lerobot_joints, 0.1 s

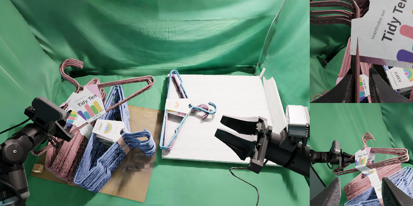R joints -3 57 -75 82 68 -43, 196 -111 508, 45 90 0, 81 -40 -43, 46. L joints 17 63 -82 -25 59 63, 307 333 394, 85 -14 -51, -41 -80 -45, 16. Camera 2 3 910, 54 8 -84, 3 -100 -8
{"right_j1.pos": -3.4, "right_j2.pos": 56.8, "right_j3.pos": -75.3, "right_j4.pos": 81.7, "right_j5.pos": 67.6, "right_j6.pos": -42.5, "right_grip.pos": 46, "left_j1.pos": 17.1, "left_j2.pos": 62.9, "left_j3.pos": -82.1, "left_j4.pos": -25.1, "left_j5.pos": 59.3, "left_j6.pos": 63.0, "left_grip.pos": 16}

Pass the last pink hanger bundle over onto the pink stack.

{"right_j1.pos": -5.2, "right_j2.pos": 55.5, "right_j3.pos": -74.1, "right_j4.pos": 83.1, "right_j5.pos": 66.8, "right_j6.pos": -42.2, "right_grip.pos": 46, "left_j1.pos": 23.3, "left_j2.pos": 66.6, "left_j3.pos": -84.1, "left_j4.pos": -23.0, "left_j5.pos": 61.8, "left_j6.pos": 55.3, "left_grip.pos": 0}
